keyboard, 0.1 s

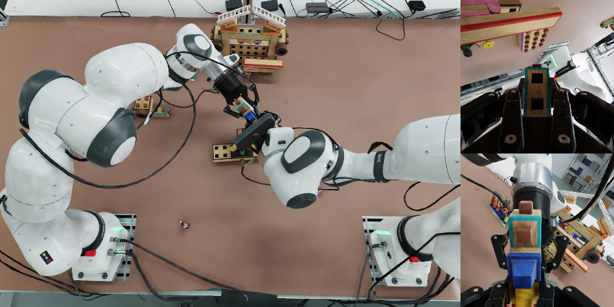R 65 794 397, -27 47 84, 76 -44 49, 32. L 78 846 423, 64 44 -63, 76 -44 48, 32. Camera 1044, -1 95 33, 100 1 0

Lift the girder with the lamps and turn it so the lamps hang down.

R> z19 L> a1 x32
